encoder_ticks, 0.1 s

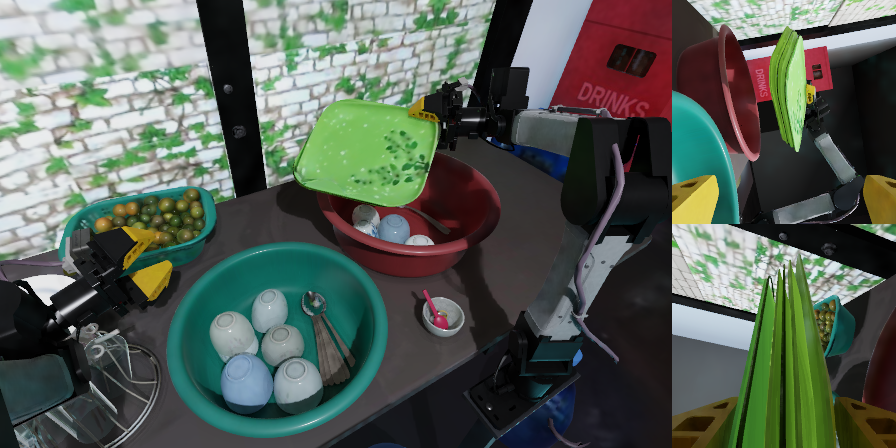R joints -27 97 76 -1 -77 51, 437 -352 317, 63 77 -8, 18 -25 -95, 44. L joints 5 99 43 74 74 -99, 372 180 254, 34 -94 8, -16 2 99, 74. Camera -87 117 651, 65 -36 -67, -48 -88 0
1736,3156,2916,2037,1176,2629,44,2100,3175,2532,2893,2888,921,74

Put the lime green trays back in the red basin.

1680,3185,2970,1987,1201,2566,0,2100,3175,2532,2893,2888,921,75
